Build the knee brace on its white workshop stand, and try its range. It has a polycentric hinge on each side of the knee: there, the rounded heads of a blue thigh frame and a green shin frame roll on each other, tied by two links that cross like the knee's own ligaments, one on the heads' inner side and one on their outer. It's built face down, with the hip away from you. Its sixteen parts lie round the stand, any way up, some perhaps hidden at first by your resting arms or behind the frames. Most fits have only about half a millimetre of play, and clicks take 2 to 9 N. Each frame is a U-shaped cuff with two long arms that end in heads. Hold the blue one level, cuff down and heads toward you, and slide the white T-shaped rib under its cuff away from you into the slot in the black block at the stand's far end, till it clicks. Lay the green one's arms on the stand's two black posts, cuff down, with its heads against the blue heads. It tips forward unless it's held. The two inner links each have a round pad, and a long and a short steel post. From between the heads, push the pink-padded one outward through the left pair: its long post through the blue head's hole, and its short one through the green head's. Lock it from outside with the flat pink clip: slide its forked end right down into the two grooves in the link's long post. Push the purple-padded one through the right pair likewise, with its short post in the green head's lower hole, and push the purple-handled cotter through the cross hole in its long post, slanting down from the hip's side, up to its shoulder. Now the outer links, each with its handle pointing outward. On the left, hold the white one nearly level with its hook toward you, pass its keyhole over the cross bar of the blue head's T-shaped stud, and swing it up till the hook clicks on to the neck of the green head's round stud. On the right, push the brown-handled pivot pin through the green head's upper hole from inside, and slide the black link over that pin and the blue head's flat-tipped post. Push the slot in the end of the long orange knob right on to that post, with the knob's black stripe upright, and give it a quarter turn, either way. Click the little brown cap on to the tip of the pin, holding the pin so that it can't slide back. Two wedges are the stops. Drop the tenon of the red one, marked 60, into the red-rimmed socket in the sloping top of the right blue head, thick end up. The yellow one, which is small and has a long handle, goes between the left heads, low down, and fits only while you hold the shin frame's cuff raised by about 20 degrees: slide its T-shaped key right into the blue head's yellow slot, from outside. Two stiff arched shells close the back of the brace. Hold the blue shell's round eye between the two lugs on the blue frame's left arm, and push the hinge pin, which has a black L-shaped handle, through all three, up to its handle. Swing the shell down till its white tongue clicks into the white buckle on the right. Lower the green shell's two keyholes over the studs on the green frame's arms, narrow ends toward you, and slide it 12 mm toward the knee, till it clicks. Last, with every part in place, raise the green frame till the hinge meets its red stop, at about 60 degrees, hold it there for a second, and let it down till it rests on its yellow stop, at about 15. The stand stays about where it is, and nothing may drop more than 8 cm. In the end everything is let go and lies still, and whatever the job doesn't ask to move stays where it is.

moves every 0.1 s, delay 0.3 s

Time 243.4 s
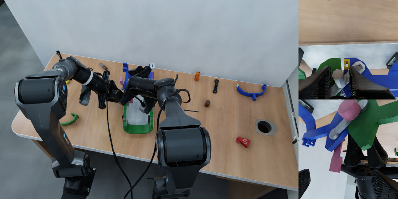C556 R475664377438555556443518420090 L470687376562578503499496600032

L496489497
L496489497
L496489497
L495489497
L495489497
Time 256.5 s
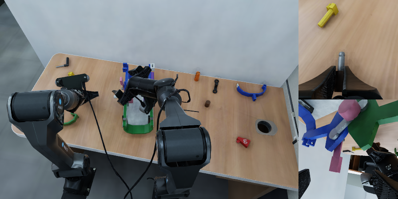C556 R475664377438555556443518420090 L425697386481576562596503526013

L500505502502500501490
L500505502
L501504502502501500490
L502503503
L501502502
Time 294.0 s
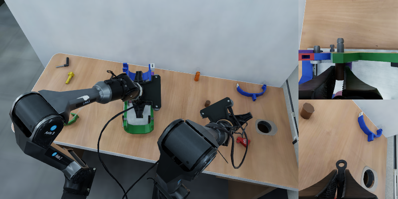C556 R577687350549566556577437507011 L496680372525586544502545411013

R499495496504518514490
R496495498504518515490
R493494500504518515490
R490494501504517515490
R487493502505515516490
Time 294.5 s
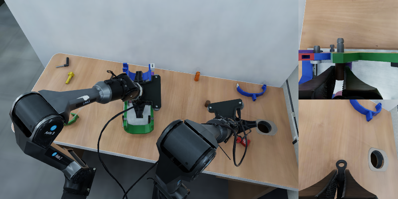C556 R578688346547575545588455484011 L496680372525586544502545411013

R485493504506514517490
R481492508507513518490
R478491510507512518490
R476489513507510519490
R474488515508510520490
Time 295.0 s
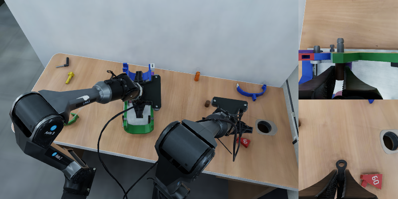C556 R571689346536585538589481459011 L496680372525586544502545411013

R471488517508509521490
R469489518508508521490
R468493519507508521490
R468498520506508521490
R467501521505508522490
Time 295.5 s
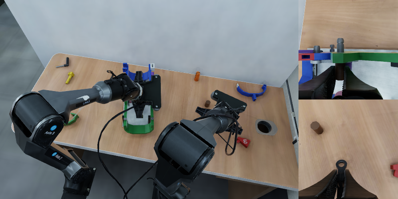C556 R560688351516590541584510446011 L496680372525586544502545411013

R467502521504508523490
R466500521504508523490
R466499521504508523490
R466497521503508523490
R466495521503508523490
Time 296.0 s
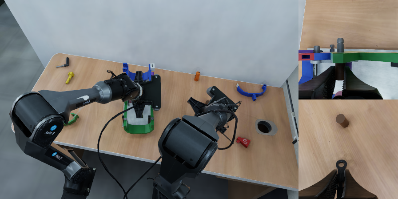C556 R547690357496589545571534439011 L496680372525586544502545411013

R467493522503508523490
R466492522503507523490
R467490522503507523490
R468489523503508523490
R470487523503508523490
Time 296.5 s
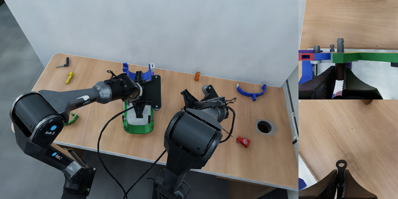C556 R533690365473582550546557432011 L496680372525586544502545411013

R473487522503507521490
R479487517502505516490
R483488515502504514490
R485488514502503512490
R486488513503503512490
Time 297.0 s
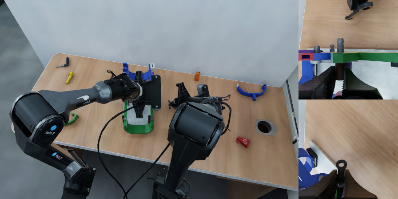C556 R523689372459573555522567429011 L496680372525586544502545411013

R488488512503502510490
R490489510503501508490
R490491508502500506490
R489492507502500505490
R488493506501500505490
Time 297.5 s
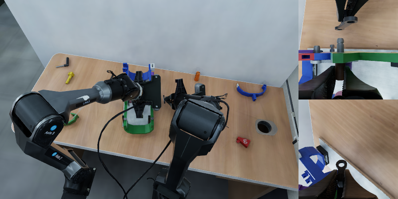C556 R518687376452566558507569428011 L496680372525586544502545411013

R490494505501500505490
R493495503501500503490
R495495502
R496495501
R497495501
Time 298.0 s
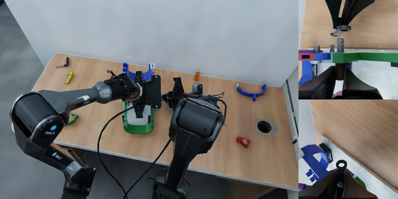C556 R515686378450563559502569428011 L496680372525586544502545411013

R497495501
R497495501
R498496501
R498496501
R499497501
R500498501
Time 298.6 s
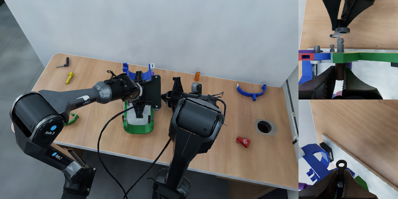C556 R514686378449563559501569428011 L496680372525586544502545411013

R501498501
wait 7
L499499500
L498499500
L498499500
L498499500
L498499500
L498499500
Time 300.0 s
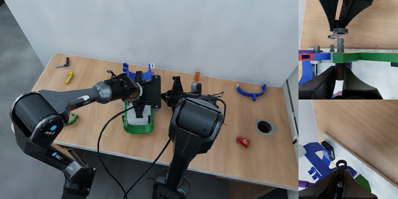C556 R514685378449562560501570429011 L496680372525586544502545411013

L498499500
L498499500
L498499499
hold
hold
R497500500
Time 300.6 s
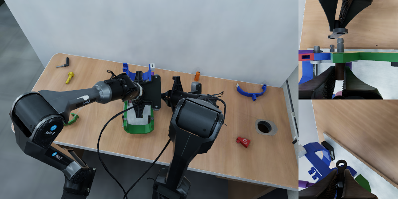C556 R514685378449562560501570429011 L496680372525586544501545411013

R495499500
R496499500
R497500500
hold
R500502500
R501502500
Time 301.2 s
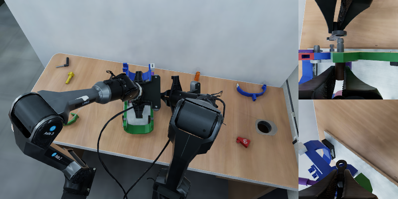C556 R513684378448562559503571429011 L496680371525586544501545411013

R501502500
R501502500
R501502500
R501502499
R500502499
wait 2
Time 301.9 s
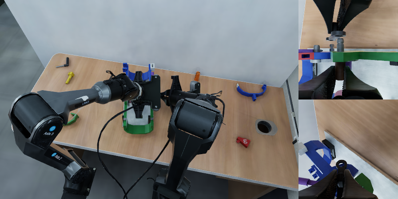C556 R513684378449562560502570429011 L496680371525586544501545411013

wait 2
R499500500
R498500500
R497500500501500500490
R496500500
R496500500
R496499500
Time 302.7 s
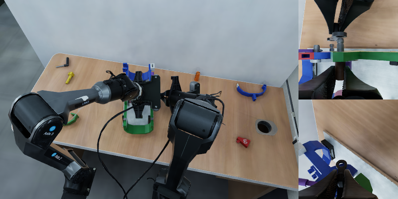C556 R512685378449562560501570429011 L496680371525586544501545411013

R498499500
hold
hold
hold
R497500500
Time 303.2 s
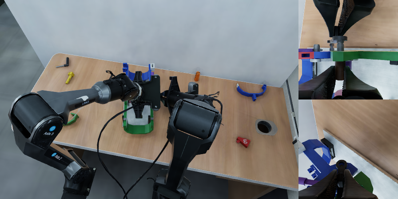C556 R511685378449561560501570429011 L495680371525586544501545411013

R494500500
R493500500
R495500500
R497500499
hold
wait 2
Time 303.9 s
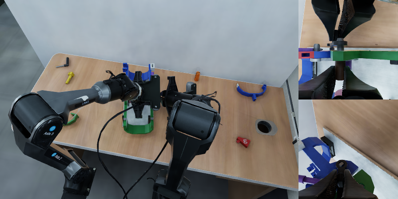C556 R509685378449561560501571429011 L495680371524586544502545411013

hold
R498500500
R495500500
R493500500
R493500500
R495500500
R497500500
R498500500
hold
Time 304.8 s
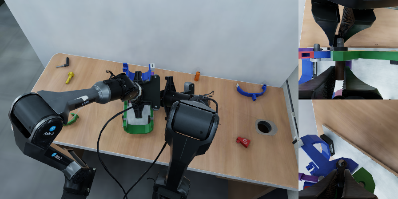C556 R507685378449561560501571429011 L495680371524586544502545411013

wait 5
R500500499500500500514
R501500499500500500509
R501500500500500500506
hold
hold
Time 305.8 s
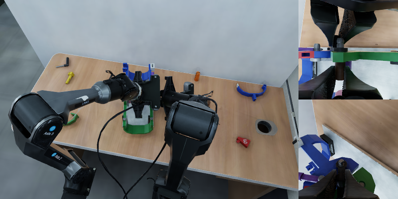C556 R507685378449562560502571429017 L495680371524586544502545411013

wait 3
R504498499
R506497498
R506497498
R505497498
R503497500
R503497500
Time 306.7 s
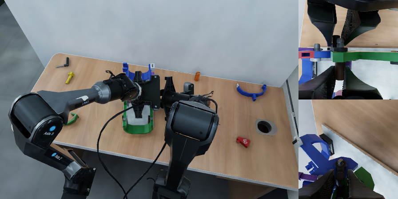C556 R507685377449562560502570429020 L495680371524586544502545411013

R503498500
R503498500
R502498501
R501498501
hold
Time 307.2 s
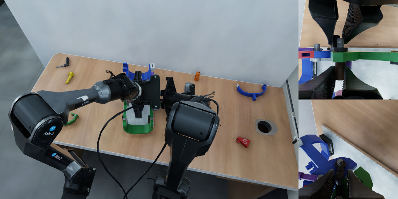C556 R508685377449562560502570429020 L495680371524586544502545411013

hold
hold
R503499499500501500515
R505497498500501500515
R507496496500501500508
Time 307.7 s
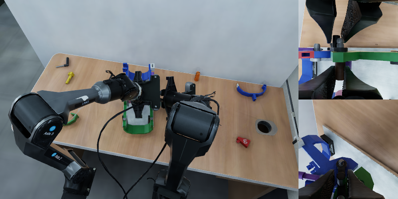C556 R508684377449561560502571429020 L495680371524586544502545411013

R507496495
R509495495
R509495496498501501500
R509494499497503502500
R507495502496504503500
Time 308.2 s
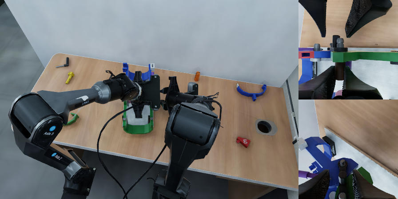C556 R511683376450561561501571429034 L495680372524586544502545411013

R506495504496505503500
R506495505496505503500
R506495505496506503500
R507495505496506503500
R507495505496506503500
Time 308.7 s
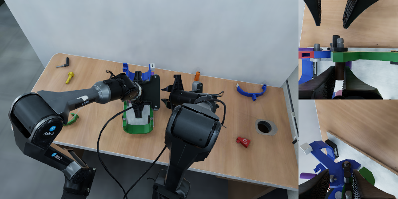C556 R514680376451562561496568427034 L495680372524586544502545411013

R508495505496506503500
R509494506495508503500
R510493507494509504500
R515490510493513506500
R520487513491517507500
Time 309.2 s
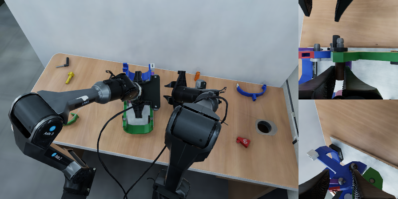C556 R516678379453563561487564424034 L495680372525586544502545411013

R523492515491520509500
R525500516490521509500
R526507517491522509500
R528512518491522509500
R528513517491523510500
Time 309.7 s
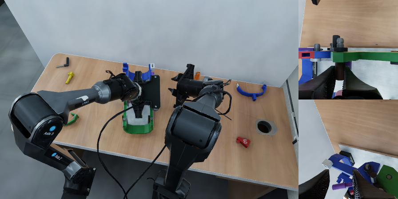C556 R522673383458565563466553422034 L495680372525586544502545411013

R528512517492523510500
R528512517492523510500
R529512517493523510500
R529513516493523510500
R529513515493523510500
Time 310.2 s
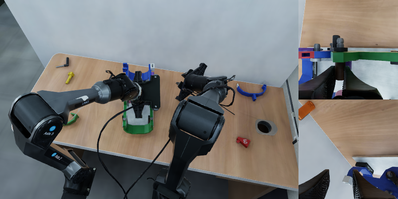C556 R532675390467567566439538431034 L495680372525586544502545411013

R529513515494523511500
R529513514494523511500
R530514514495523511500
R530513514496523511500
R530514513496523511500
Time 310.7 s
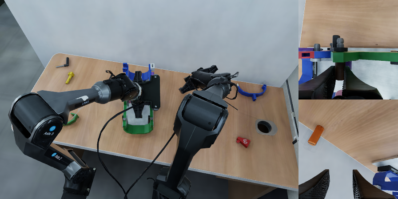C556 R541678396476569568417521449034 L495680372525586544502545411013

R528513513496523511500
R521510509497517507500
R514512510498511504500
R508514510499507502500
R506515511499505501500
